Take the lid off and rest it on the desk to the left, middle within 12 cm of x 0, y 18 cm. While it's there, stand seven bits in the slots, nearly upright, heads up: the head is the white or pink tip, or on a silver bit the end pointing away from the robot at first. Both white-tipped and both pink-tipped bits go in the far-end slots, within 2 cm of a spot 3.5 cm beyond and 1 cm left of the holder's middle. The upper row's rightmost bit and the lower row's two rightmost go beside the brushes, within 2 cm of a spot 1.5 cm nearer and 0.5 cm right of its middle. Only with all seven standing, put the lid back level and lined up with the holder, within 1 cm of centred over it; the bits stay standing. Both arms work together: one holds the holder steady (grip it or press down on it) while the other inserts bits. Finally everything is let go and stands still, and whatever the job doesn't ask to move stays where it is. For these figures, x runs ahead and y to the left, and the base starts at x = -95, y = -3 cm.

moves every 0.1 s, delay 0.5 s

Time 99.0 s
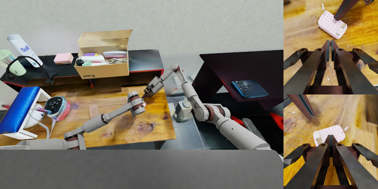C555 R499683366437571469456499590000e570619306 L491678347503593537599502487004e419641282 E500555

L497497506510500499500e503513468
L498498503509499498500
L498497504509499499500
L496497506510500500500e499509473
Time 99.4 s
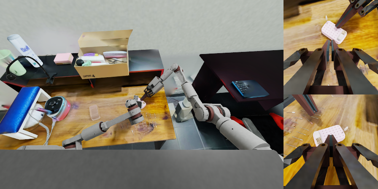C555 R499683366437571469456499590000e570619306 L490675350503586551599503489004e418645275 E500555

L496497506510500499500e502510465
L496499504509499499500
L497498505509499499500
L496498506510500499500e498506472
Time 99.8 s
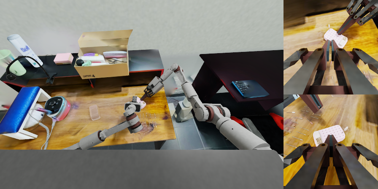C555 R499683366437571469456499590000e570619306 L489673353504578562599503490004e416648267 E500555

L496498506510500499500e502506465
L496500503508499499500
L497499504509500499500
L497497506510500499500e499503474
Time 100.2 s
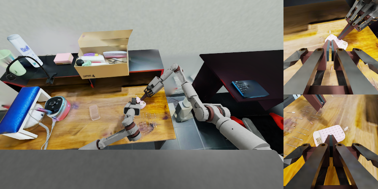C555 R499683366437571469456499590000e570619306 L488671356505566575600502492004e414652255 E500555

L497497506510500499500e505502469
L497500504508499499500
L496499505509499499500
L496497506510500499500e497500484
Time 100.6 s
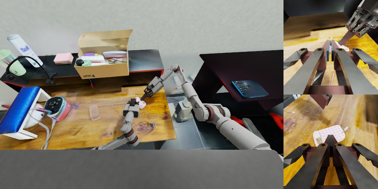C555 R499683366437571469456499590000e570619306 L487669359506553585600501492004e412654246 E500555

L496498506510500500500e500500481
L495500506509499499500
L497498507509500499500
L497497507509500499500e496500497
